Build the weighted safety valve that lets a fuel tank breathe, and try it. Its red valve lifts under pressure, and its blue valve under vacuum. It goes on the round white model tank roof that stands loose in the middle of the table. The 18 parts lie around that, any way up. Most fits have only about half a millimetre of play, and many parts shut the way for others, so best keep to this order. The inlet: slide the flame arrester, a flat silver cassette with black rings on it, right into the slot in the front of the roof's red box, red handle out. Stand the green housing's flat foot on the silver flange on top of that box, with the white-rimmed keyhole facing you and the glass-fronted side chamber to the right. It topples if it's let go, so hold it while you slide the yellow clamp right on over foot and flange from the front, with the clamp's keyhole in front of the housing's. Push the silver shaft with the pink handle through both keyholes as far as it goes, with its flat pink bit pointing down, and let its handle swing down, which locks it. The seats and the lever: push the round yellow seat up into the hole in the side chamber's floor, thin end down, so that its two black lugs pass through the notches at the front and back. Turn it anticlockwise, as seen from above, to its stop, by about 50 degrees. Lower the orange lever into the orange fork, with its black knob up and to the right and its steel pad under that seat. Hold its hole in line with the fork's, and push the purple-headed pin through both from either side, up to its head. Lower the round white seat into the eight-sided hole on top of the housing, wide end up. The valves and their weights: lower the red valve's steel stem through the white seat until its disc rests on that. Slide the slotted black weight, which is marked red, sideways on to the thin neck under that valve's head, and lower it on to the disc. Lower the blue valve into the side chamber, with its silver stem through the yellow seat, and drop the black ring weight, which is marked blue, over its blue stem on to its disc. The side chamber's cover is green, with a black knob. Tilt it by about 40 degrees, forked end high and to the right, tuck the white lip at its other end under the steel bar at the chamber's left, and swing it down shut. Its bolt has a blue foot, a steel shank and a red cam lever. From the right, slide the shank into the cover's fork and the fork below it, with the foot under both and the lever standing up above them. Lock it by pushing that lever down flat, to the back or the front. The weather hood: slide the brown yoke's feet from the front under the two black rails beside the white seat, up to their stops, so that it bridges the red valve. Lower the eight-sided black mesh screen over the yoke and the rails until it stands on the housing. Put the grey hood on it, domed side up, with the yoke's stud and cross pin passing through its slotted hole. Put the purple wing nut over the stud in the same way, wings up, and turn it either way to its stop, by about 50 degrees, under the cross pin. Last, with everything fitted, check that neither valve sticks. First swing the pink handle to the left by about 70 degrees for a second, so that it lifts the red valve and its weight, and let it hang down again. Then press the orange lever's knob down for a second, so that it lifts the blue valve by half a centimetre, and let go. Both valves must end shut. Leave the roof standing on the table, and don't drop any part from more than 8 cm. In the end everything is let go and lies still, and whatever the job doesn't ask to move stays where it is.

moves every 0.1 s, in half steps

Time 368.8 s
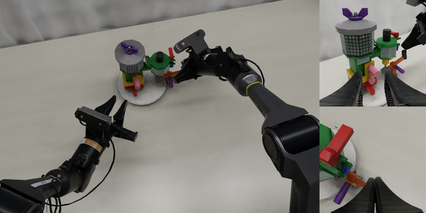C565 R516722389459577549578502562000 L473707351540518590592500460025

hold
hold
R507492493500500500540
R514484484498500498540
R515476464494486501539
R517476450490474503519
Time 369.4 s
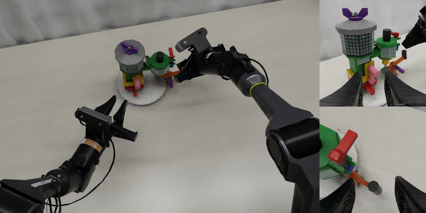C565 R518718387457576549576501565046 L473707351540518590592500460025

R508470441492456511506
R494462439495446520500
R481442445508438527500
R474424450520436535500
R477418461527446536500
